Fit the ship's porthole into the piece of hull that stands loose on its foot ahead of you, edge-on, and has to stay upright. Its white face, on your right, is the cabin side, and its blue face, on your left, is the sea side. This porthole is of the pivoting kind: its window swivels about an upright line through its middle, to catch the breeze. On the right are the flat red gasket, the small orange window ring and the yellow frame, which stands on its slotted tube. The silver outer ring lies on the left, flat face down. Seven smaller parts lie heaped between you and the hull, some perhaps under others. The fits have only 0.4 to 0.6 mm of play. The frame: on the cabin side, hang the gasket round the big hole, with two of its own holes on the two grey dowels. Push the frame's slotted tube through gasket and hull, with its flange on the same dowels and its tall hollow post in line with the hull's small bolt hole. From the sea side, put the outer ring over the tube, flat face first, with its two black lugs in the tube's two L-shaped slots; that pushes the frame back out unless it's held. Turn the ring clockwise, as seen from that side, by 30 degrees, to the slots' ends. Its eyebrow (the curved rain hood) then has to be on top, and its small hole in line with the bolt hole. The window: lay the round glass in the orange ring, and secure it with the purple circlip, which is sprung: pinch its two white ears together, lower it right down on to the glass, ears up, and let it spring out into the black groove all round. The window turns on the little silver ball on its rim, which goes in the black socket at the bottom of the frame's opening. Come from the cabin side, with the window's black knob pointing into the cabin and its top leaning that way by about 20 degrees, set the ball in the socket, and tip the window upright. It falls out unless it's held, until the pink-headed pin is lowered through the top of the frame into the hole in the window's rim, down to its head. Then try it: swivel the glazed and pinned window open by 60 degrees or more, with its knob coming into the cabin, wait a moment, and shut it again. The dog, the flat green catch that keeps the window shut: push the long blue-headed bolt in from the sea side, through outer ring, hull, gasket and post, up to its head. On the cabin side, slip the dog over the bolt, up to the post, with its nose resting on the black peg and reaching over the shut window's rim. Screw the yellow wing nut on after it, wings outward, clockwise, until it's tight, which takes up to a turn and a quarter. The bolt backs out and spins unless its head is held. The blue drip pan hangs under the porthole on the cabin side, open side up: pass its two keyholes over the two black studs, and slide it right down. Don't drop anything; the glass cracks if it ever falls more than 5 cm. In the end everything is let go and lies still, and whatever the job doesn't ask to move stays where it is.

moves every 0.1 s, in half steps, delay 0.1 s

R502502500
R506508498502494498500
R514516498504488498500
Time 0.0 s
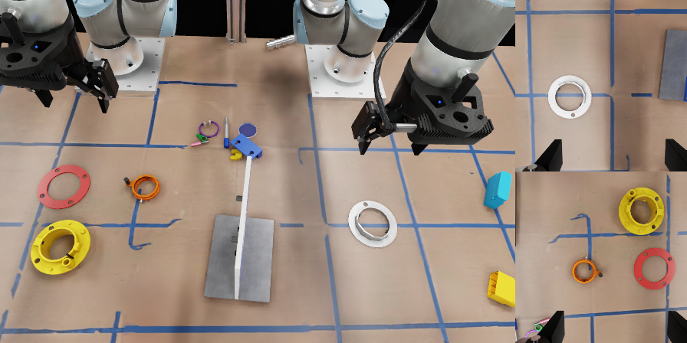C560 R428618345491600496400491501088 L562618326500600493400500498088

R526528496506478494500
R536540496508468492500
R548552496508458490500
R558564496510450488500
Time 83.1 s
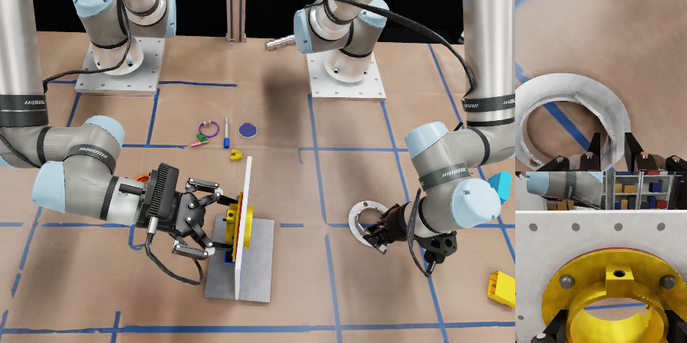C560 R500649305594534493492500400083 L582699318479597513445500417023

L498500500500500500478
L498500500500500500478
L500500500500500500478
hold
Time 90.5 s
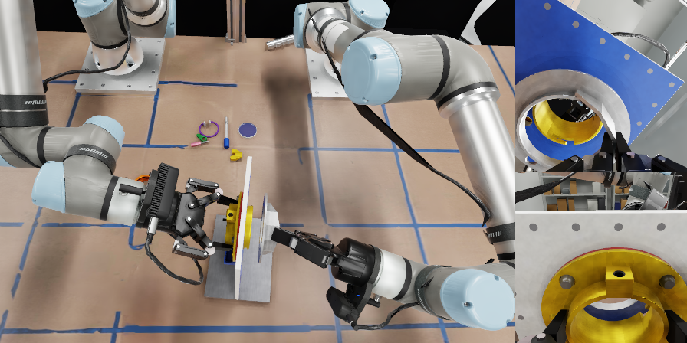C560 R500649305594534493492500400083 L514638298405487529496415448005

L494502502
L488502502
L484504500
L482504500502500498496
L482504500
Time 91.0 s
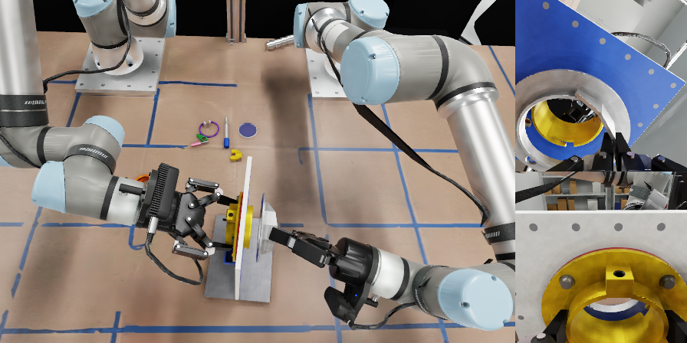C560 R500649305594534493492500400083 L513638298405487529496415448005

L482504498
L484502498
L486502500
L490502498
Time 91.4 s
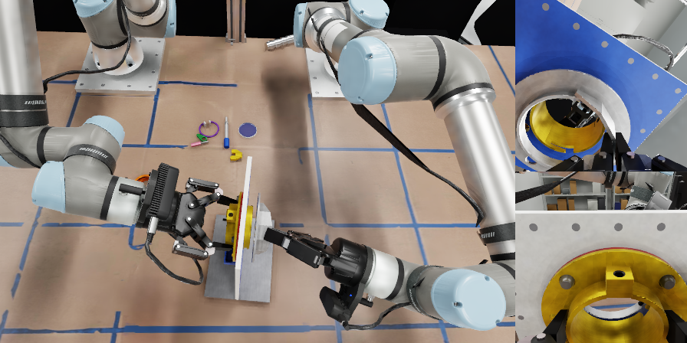C560 R500649305594534493492500400083 L511638298405487529495415447005

L492502500
L494500500
L494500500
L494500500
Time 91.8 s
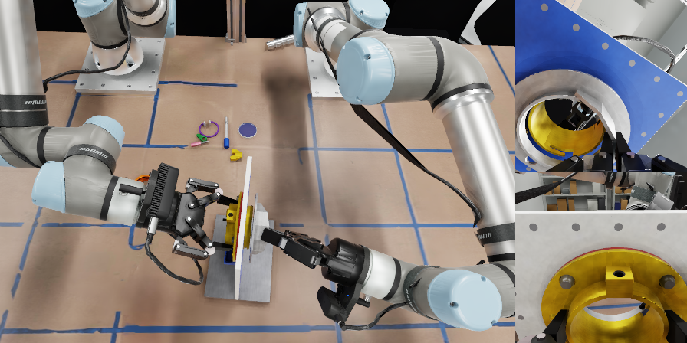C560 R500649305594534493492500400083 L510638298405487529495415447005

L494500500
L494502500
L494502500
L494500500
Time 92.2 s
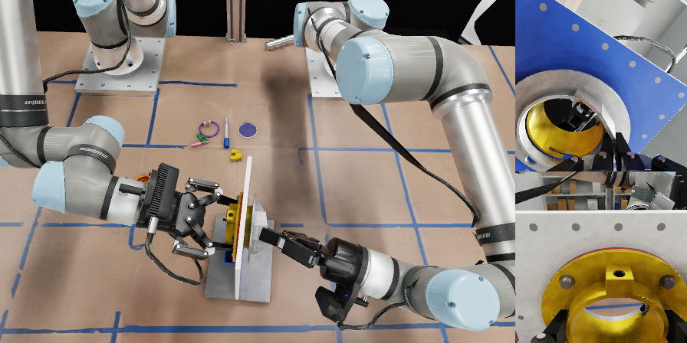C560 R500649305594534493492500400083 L509638298405487529495415447005

L496500500
L496498500
L494500502
L496500502
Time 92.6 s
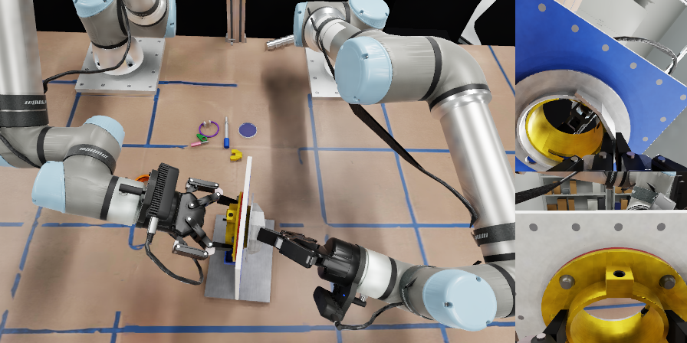C560 R500649305594534493492500400083 L508638298405487529495415447005

L496500502
L496500502
L496500502
L496500500
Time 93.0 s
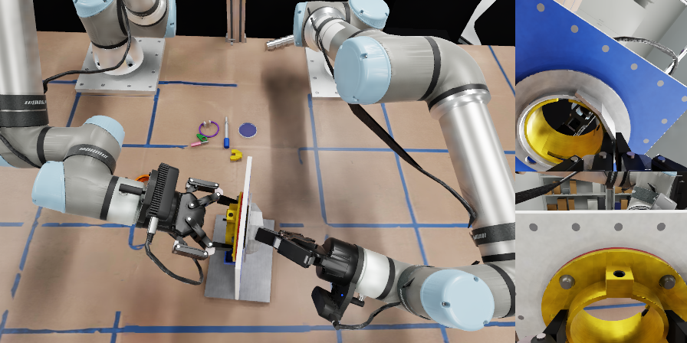C560 R500649305594534493492500400083 L507638298405487529495415447005

L494500500
L496500500
hold
hold
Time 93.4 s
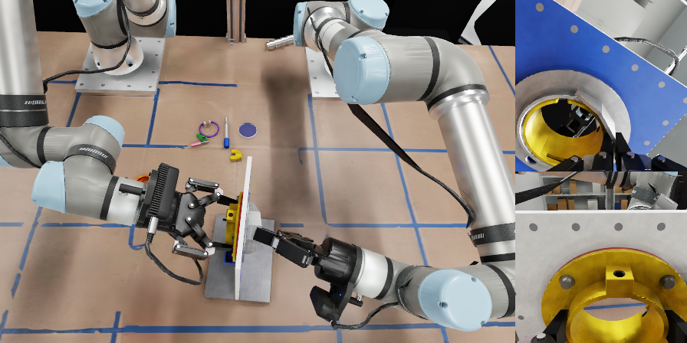C560 R500649305594534493492500400083 L506638298405487529495415447005

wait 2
L498498502496500500496
L500498502494500500496
L500496506486500500496
L500496508478500500496
L500494512472500500496
L500494514468500502496
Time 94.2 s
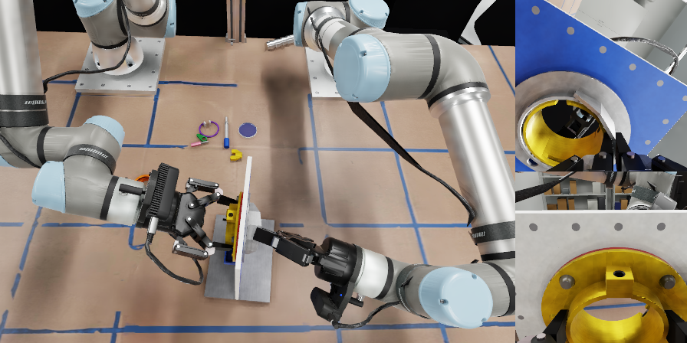C560 R500649305594534493492500400083 L506638298405489529496412452005

L500492516466500502496
L502492516468502502496
L502494514474502502496
L502494514476502502496
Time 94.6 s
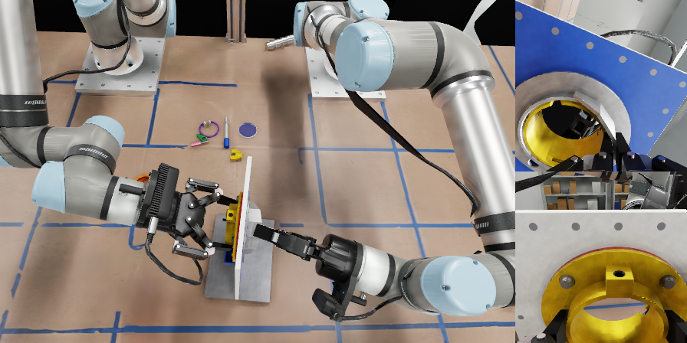C560 R500649305594534493492500400083 L506638300405492530496407464005

L502494512476502502496
L502496512478500502496
L502496512478500502496
L502496512480500502496
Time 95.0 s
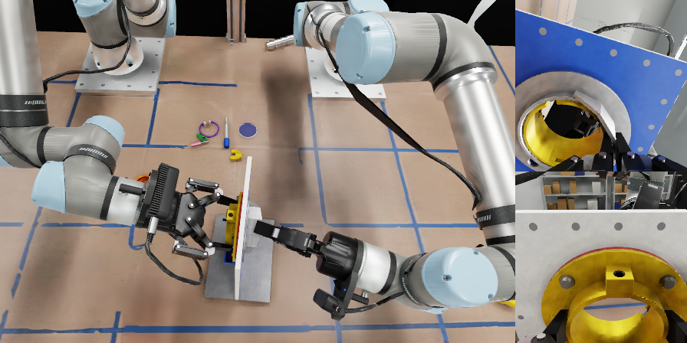C560 R500649305594534493492500400083 L507638301405494531497404473005

L502496512480500502496
L502496510484502502496
L502498510482502500496
L502498510482502500496
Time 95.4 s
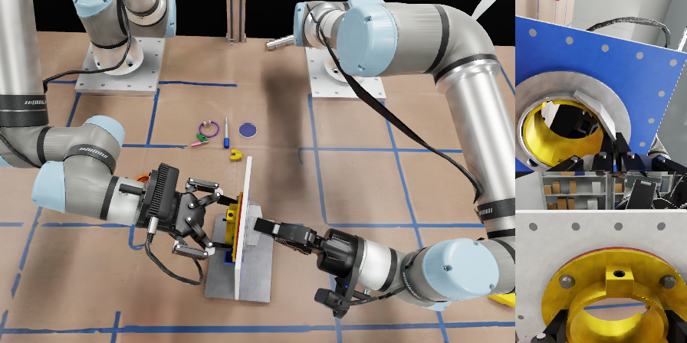C560 R500649305594534493492500400083 L507637302405496531498402481005

L502498510480500500496
L502498510484500502496
L502498510484500502496
L502498510482500502496
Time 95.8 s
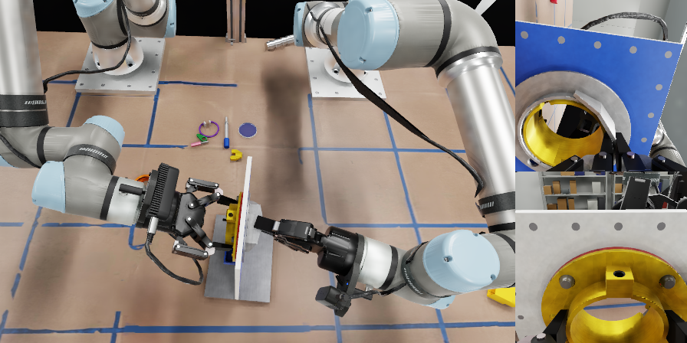C560 R500649305594534493492500400083 L507637302405498531498401488005

L502498510482500502496
L502498508484502500496
L502498508488502500496
L502498506492502500496
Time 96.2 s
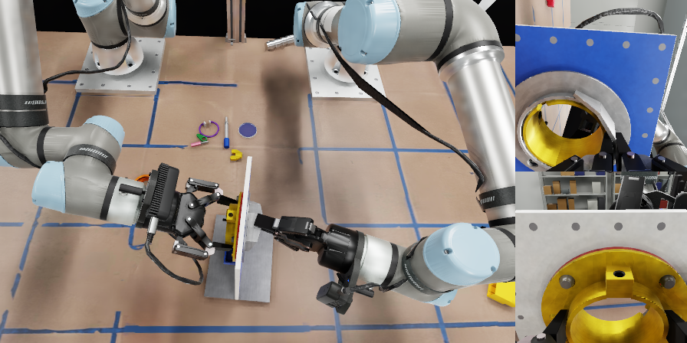C560 R500649305594534493492500400083 L507637303405500532499400495005

L502498504
hold
hold
hold
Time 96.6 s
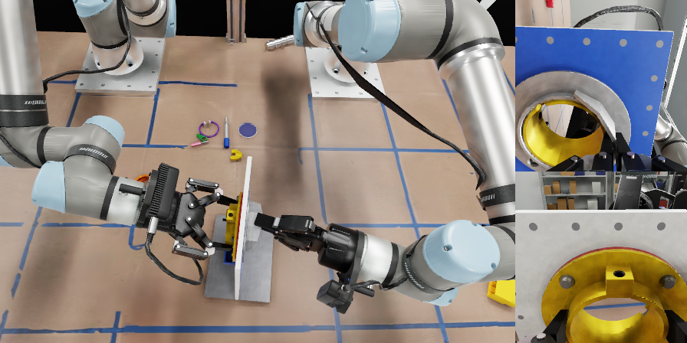C560 R500649305594534493492500400083 L507637303405500532499400497005

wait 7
L500498504494496500496
L498498506488492500496
L498498506488492500496
L498498504490494500496
L498498504494496500496
hold
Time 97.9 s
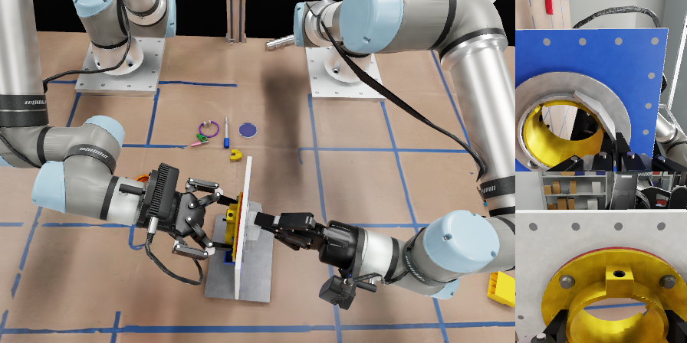C560 R500649305594534493492500400083 L507637304404502529499400501005

hold
hold
hold
hold
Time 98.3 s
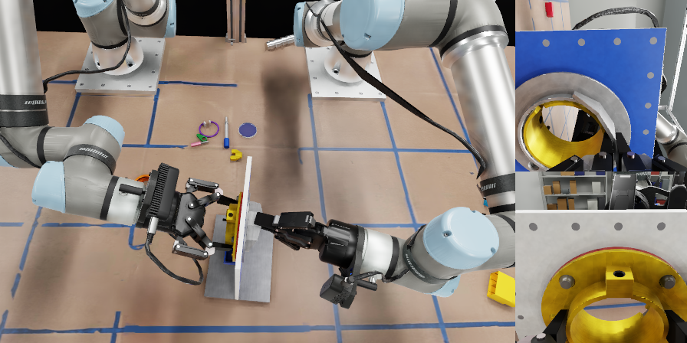C560 R500649305594534493492500400083 L506637304404502528499400502005

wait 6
R500500500498500500514 L500498504500502500518
R500500500498500500506 L500498504500502500518
R500500500498500500506 L500498504500502500518
R500500500500500500506 L500498504500502500518
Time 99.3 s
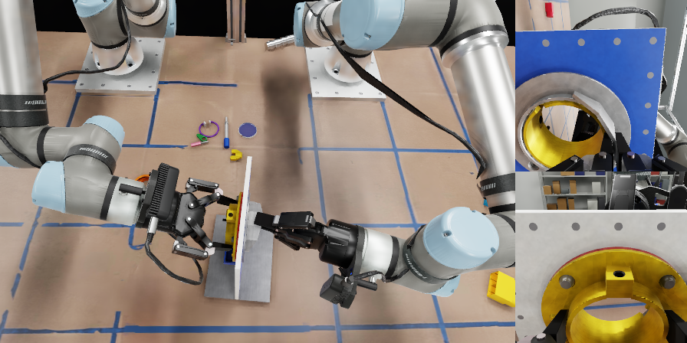C560 R500649304594534493492500400083 L506637304404502528499400502010

R500500500500500500505 L500500502500500500512
hold
R494498502 L514494498
R488494502 L524490498
R482490502 L536484496
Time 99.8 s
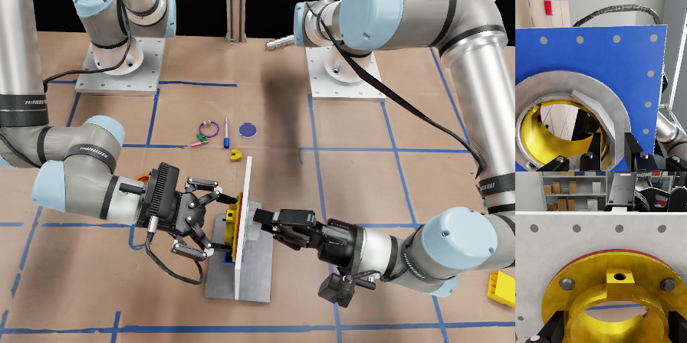C560 R500648305594534493492500400088 L507637304404502529499400502023

R476488502 L540480496
R476488500 L542478496
R476486500 L540478496
R478488500 L536480496
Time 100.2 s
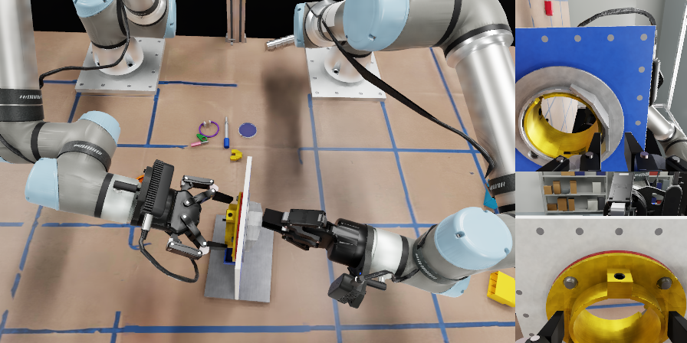C560 R498647305594534493492500400088 L511635304404502529499400502023

R480488502 L534482496
R482490502 L530482496
R486492502 L524484498
R486492500 L518488498
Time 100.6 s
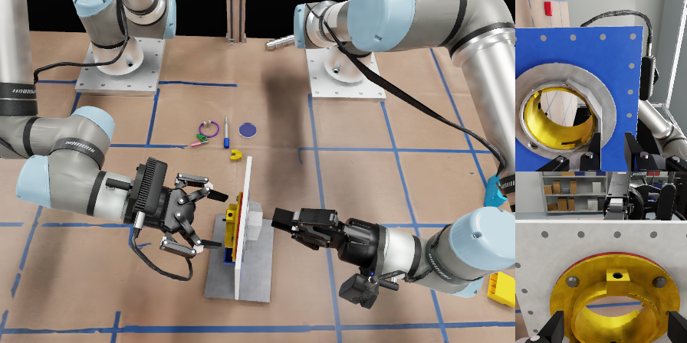C560 R495646305594534493492500400088 L515634303404501529499400502023

R484492500 L512490498
R484490500 L508492498
R484490500 L504494500
R484490500 L502496500
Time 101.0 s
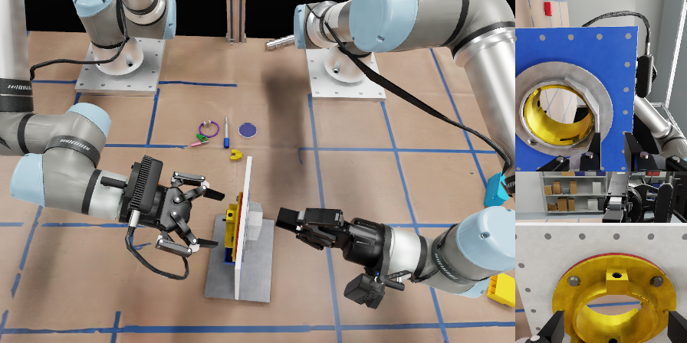C560 R494644305594534493492500400088 L516633303404502529499400502023

R486492500 L502496500
R486492500 L502496500
R488494500
R488494500
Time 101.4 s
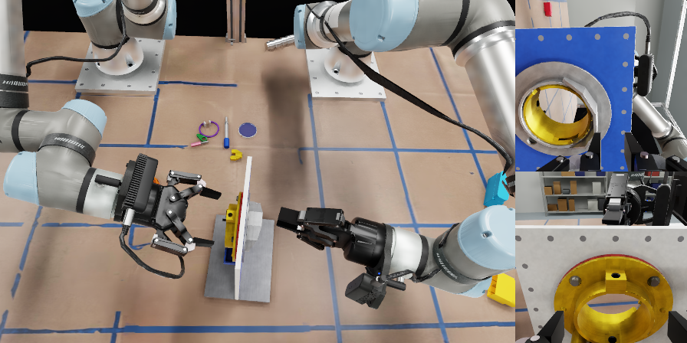C560 R492643305594534493492500400088 L516633303404502528499400502023

R490494500
R490494500
R490496500
R490496500
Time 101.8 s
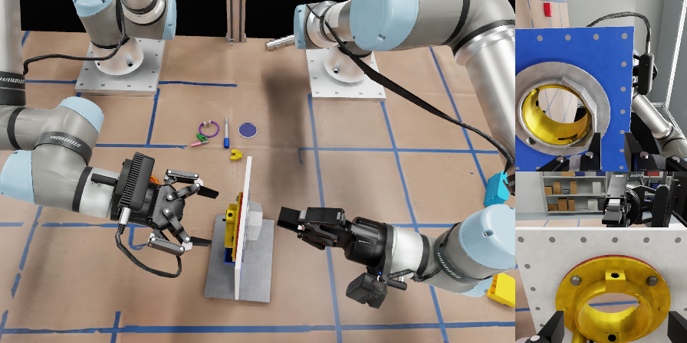C560 R491643305594534493492500400088 L516632303404502528499400502023

R490496500
R492496500
R492496502
R492496502
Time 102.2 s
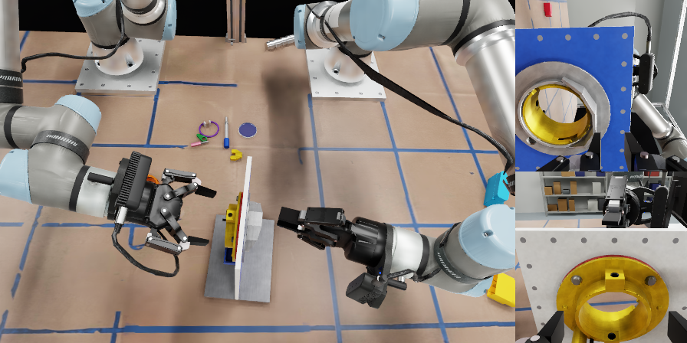C560 R490642305594534493492500400088 L516632303404502528499400502023

R492496500
R492496500
R492496500
R494496500
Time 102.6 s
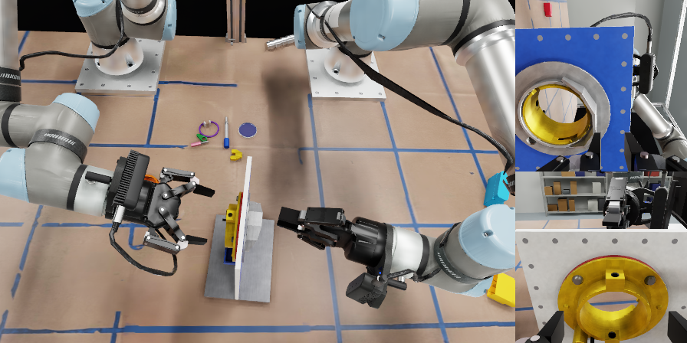C560 R490642306594534493492500400088 L516632303404502528499400502023

R496498500
hold
hold
hold
